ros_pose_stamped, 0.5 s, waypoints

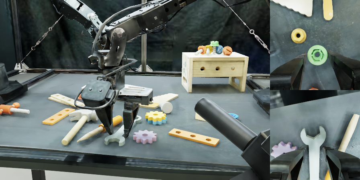R -213 -8 13, 0 0 -100, 21 98 0, 29. L 69 47 58, -18 -46 -87, -94 35 1, 33. Camera -755 -118 270, 95 13 -27, 13 -99 0
right_pose: {position: {x: -0.2130, y: -0.0076, z: 0.0135}, orientation: {x: 0.104, y: 0.995, z: 0.002, w: 0.001}}
right_gripper: {position: 0.0291}
left_pose: {position: {x: 0.0689, y: 0.0469, z: 0.0578}, orientation: {x: 0.553, y: -0.793, z: 0.142, w: 0.214}}
left_gripper: {position: 0.0330}

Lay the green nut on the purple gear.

right_pose: {position: {x: -0.2144, y: -0.0121, z: 0.0442}, orientation: {x: 0.105, y: 0.994, z: -0.001, w: 0.004}}
right_gripper: {position: 0.0287}
left_pose: {position: {x: 0.0078, y: 0.0203, z: 0.0737}, orientation: {x: 0.536, y: -0.804, z: 0.142, w: 0.214}}
left_gripper: {position: 0.0000}
